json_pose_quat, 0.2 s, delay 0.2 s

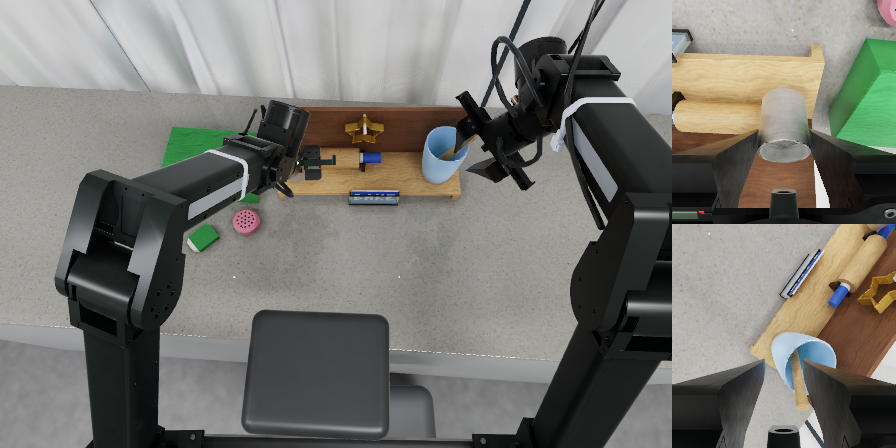R 453 -212 200, 18 29 -94, 75 57 32, 33. L 497 84 107, 50 -5 -87, 1 100 -5, 46. Camera 90 -10 814, 37 2 -93, 0 -100 -2
{"right": {"position": [0.453, -0.212, 0.200], "rotation": [0.016, 0.428, 0.887, 0.174], "gripper": 0.033}, "left": {"position": [0.497, 0.084, 0.107], "rotation": [0.258, -0.003, 0.966, -0.026], "gripper": 0.046}}

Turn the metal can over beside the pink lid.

{"right": {"position": [0.508, -0.243, 0.192], "rotation": [0.113, 0.378, 0.910, 0.123], "gripper": 0.032}, "left": {"position": [0.498, 0.090, 0.087], "rotation": [0.258, 0.004, 0.966, -0.006], "gripper": 0.032}}
